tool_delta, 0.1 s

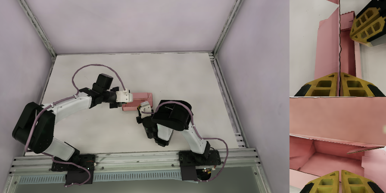R -14 841 460, -32 15 93, 94 -1 33, 0. L -92 780 467, 64 71 31, 4 37 -93, 1. Camera 900, 1 85 53, 100 -1 0

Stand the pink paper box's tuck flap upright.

R494501505500500500500 L500500500500500500499
